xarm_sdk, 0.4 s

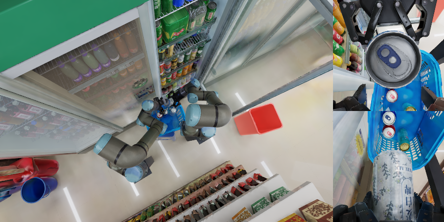R 357 -182 986, 4 73 -68, -100 3 -3, 66. L 359 -120 1001, 1 -39 -92, -99 10 -6, 88. Camera 49 18 2397, 18 -10 -98, -50 -87 0
right.set_servo_cartesian([357.1, -182.4, 985.7, -177.9, 47.0, -89.9])
right.set_gripper_position(638)
left.set_servo_cartesian([358.8, -120.0, 1001.3, -176.5, -22.6, -97.0])
left.set_gripper_position(850)

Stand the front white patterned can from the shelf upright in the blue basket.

right.set_gripper_position(248)
left.set_servo_cartesian([356.2, -164.9, 1031.2, -176.4, -22.6, -97.0])
